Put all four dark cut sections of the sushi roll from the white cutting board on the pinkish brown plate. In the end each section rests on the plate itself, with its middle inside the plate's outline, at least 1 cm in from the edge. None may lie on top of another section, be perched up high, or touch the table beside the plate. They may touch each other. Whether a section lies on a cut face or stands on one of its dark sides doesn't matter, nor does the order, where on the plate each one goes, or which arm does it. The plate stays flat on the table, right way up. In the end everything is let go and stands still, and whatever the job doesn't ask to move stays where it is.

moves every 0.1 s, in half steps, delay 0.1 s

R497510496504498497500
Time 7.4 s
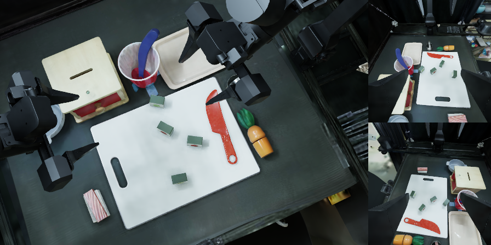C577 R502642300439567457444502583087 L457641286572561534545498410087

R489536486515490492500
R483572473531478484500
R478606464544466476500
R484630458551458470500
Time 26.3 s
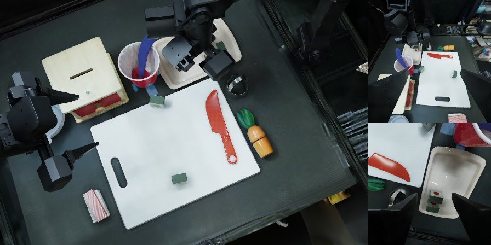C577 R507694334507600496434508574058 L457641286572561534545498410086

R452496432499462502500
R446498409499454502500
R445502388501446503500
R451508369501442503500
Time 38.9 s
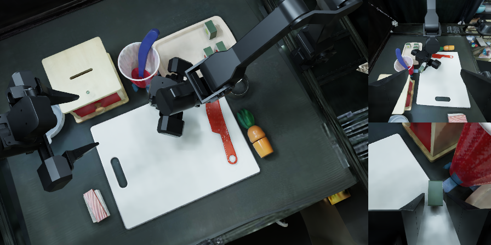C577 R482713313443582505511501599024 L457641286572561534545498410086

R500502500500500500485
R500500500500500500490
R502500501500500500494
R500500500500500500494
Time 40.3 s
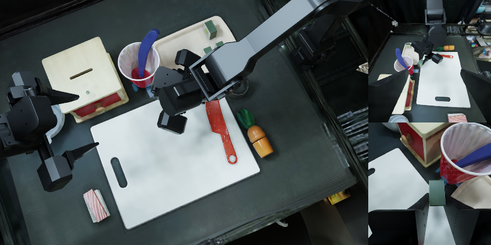C577 R485700314443582511520500598019 L457641286572561534545498410086

R532476526499492502500
R564450551499484502500
R560438576500480500500
R544438588500480500500
R522464557500488500500
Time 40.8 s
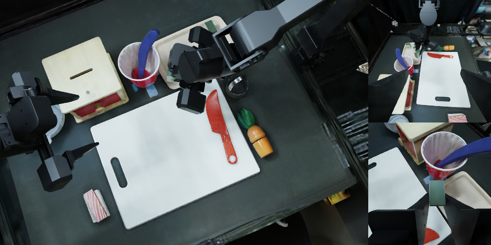C577 R495689327442582503509502600019 L457641286572561534545498410086

R508488515
R500500496
hold
hold
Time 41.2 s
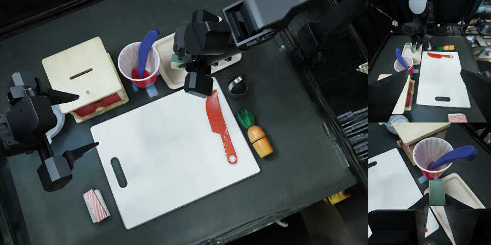C577 R496687329442582502506502600019 L457641286572561534545498410086

hold
R498510512
R490532540501498498500
R487556572501494498500
R491566588500492500500
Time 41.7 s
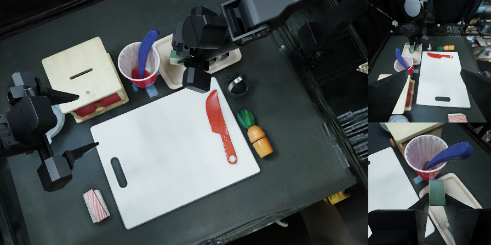C577 R495693337443582501506502600019 L457641286572561534545498410086

R497560584499494502500
R502540557
R503518524
R501504503
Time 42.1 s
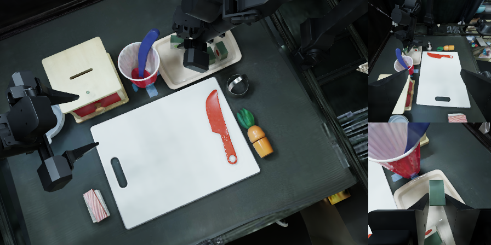C577 R495702348442581499502503600019 L457641286572561534545498410086

hold
hold
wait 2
R500504500
R500512500
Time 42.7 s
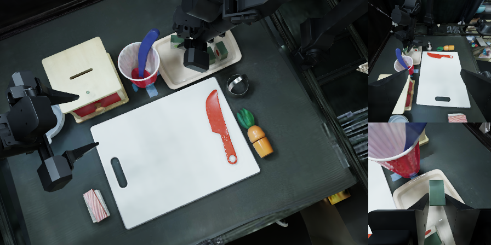C577 R495702348442581498502503600019 L457641286572561534545498410086

R501522498
R500526500
R500530500
R500530500
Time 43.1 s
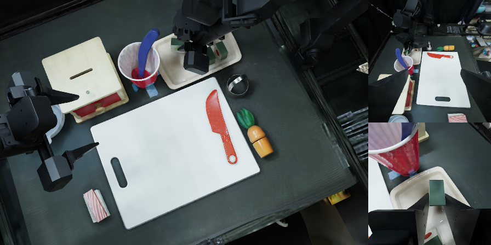C577 R495707348442581498502504600019 L457641286572561534545498410086

R500530500
R500530500
R502524501
R503516499
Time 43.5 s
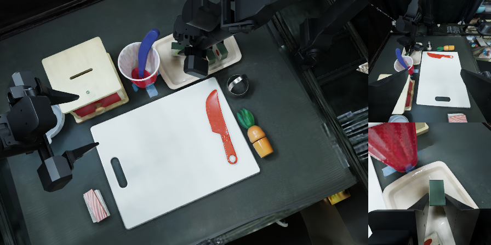C577 R495712348442581498502504600019 L457641286572561534545498410086

R501510498
R500506500500500500517
R500502500500500500517
R500502500500500500511
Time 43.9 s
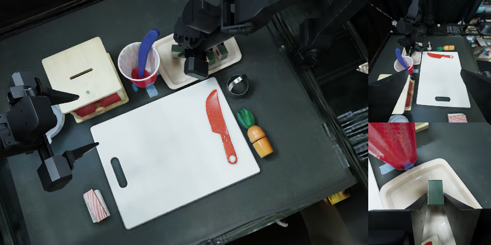C577 R495713348442581498502504600039 L457641286572561534545498410086

hold
hold
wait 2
R500474500
R500448500
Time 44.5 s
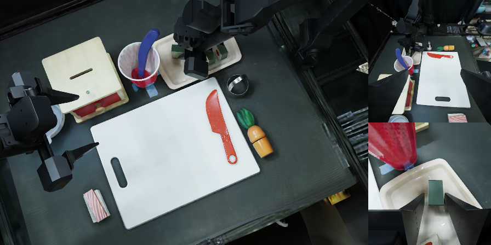C577 R495712348442581498502504600034 L457641286572561534545498410086

R504434500500500487540
R509434500499500475540
R516434499498500465538
R522438498497500462516
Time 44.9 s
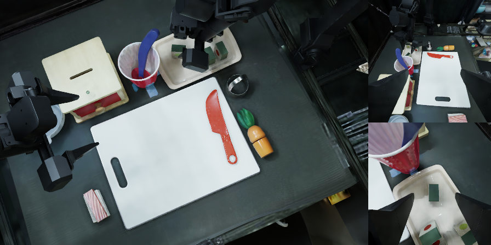C577 R497699348454589498503503600082 L457641286572561534545498410086

R523442499496500460500
R525444499496500460500
R515468501499500477500
R504490500499498493500
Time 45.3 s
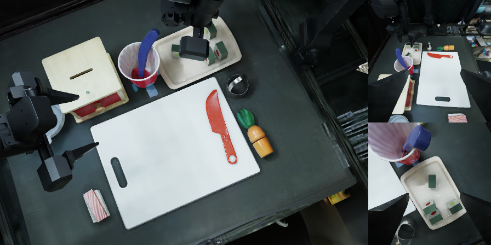C577 R502688348477597496505505600087 L457641286572561534545498410086

hold
hold
hold
hold
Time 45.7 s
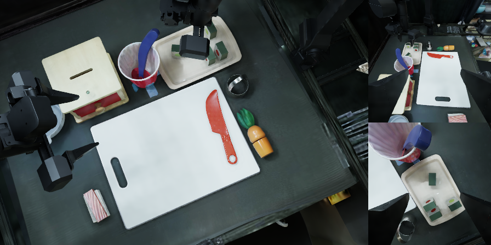C577 R501689348477597496504505600087 L457641286572561534545498410086

R500496500499500497500
R500490500499500488500
R505482498499500477500
R507478499498500470500
R509476500498500470500
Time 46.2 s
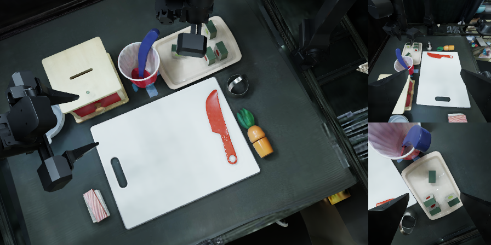C577 R502685348491599495505505600087 L457641286572561534545498410086

R509478500499500472500
R505484498500500482500
R503494499499500493500
hold
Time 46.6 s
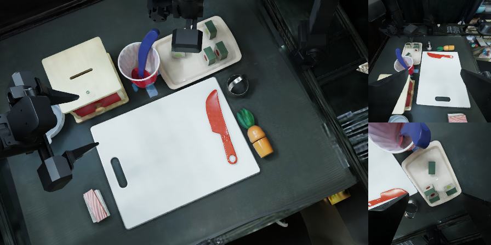C577 R504682348504600494505505600087 L457641286572561534545498410086

hold
hold
hold
hold
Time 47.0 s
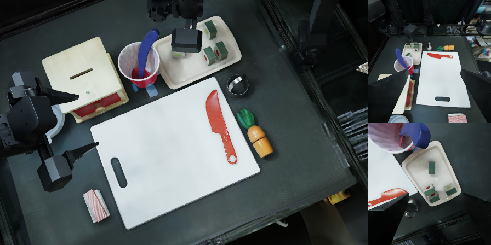C577 R503682348504600494506506600087 L457641286572561534545498410086

hold
hold
hold
hold
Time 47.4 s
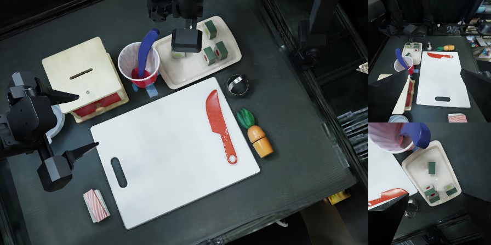C577 R504682348504600494506506600087 L457641286572561534545498410086

hold
hold
hold
hold
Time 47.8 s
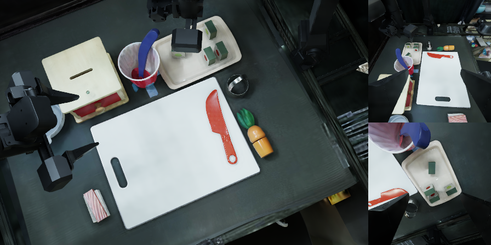C577 R504682348504600494506506600087 L457641286572561534545498410086

hold
hold
hold
hold
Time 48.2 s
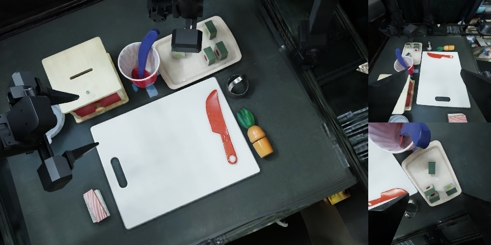C577 R504682348504600494506506600087 L457641286572561534545498410086

done
